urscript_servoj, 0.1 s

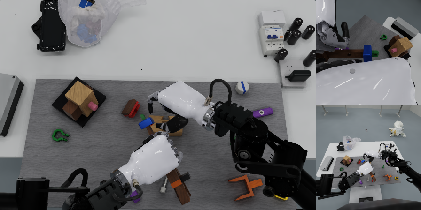R joints 43 -20 49 95 -97 34 -18, 402 19 237, -27 75 -61, 84 49 23, 27, tips -56 113 185, -63 165 204, -63 120 151, -83 124 141, -103 129 132. L joints -51 27 -6 -121 139 -20 33, 310 -10 208, 19 -24 -95, 41 -86 30, 25, tips 36 114 188, 39 176 198, 43 127 147, 64 131 139, 85 135 132. Camera 150 3 977, 36 1 -93, 2 -100 0
servoj([0.7555, -0.3485, 0.8468, 1.6638, -1.6898, 0.5954, -0.3156]) # right
rq_move(179) # right
set_thumb([-0.056, 0.113, 0.185]) # right
set_index([-0.063, 0.165, 0.204]) # right
set_middle([-0.063, 0.120, 0.151]) # right
set_ring([-0.083, 0.124, 0.141]) # right
set_little([-0.103, 0.129, 0.132]) # right
servoj([-0.8957, 0.4663, -0.1093, -2.1154, 2.4269, -0.3513, 0.5677]) # left
rq_move(186) # left
set_thumb([0.036, 0.114, 0.188]) # left
set_index([0.039, 0.176, 0.198]) # left
set_middle([0.043, 0.127, 0.147]) # left
set_ring([0.064, 0.131, 0.139]) # left
set_little([0.085, 0.135, 0.132]) # left

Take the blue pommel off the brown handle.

servoj([0.7477, -0.3362, 0.8393, 1.6586, -1.6977, 0.5840, -0.3158]) # right
rq_move(180) # right
rq_move(255) # left
